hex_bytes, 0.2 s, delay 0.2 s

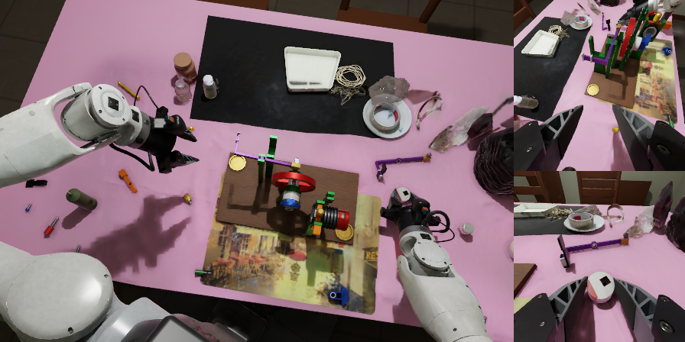R 408 942 249, 15 56 82, 99 -1 -17, 39. L -153 754 312, 54 84 7, 12 1 -99, 47. Camera 960, 0 95 33, 100 0 0

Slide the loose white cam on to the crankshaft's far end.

8A07F7794800800800FFF8008008008008008006AA
